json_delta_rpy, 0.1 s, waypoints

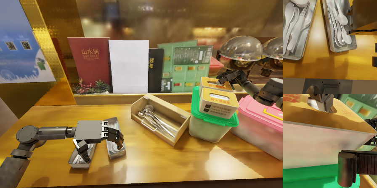R 761 -515 301, 33 78 -53, -73 56 38, 64, tips -59 -55 143, -76 -128 142, -53 -148 141, -6 -90 62. L 368 186 160, -20 5 -98, 62 -77 -17, 122, tips -62 50 146, -90 184 128, -69 212 122, -11 105 32. Base. Camera 53 -1 706, 81 0 -58, 1 -100 0

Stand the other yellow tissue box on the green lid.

{"right": {"position": {"x": 0.0, "y": 0.0, "z": 2.0}, "rotation": {"roll": -0.4, "pitch": 0.3, "yaw": -0.1}, "grip": 0.55, "thumb": {"thumb_x": 0.1, "thumb_y": -0.7, "thumb_z": -0.4}, "ring": {"ring_x": 0.1, "ring_y": -0.1, "ring_z": 0.5}}, "left": {"position": {"x": -0.6, "y": -0.8, "z": 0.6}, "rotation": {"roll": 0.0, "pitch": -0.1, "yaw": 0.0}, "grip": 0.96, "thumb": {"thumb_x": -0.1, "thumb_y": 0.4, "thumb_z": -0.1}, "index": {"index_x": 0.5, "index_y": -0.8, "index_z": 0.2}, "middle": {"middle_x": 0.4, "middle_y": -0.7, "middle_z": 0.3}, "ring": {"ring_x": 0.1, "ring_y": 0.0, "ring_z": 0.5}}, "base": {"forward": 0.1, "left": 0.4, "turn_left": 0.0}}
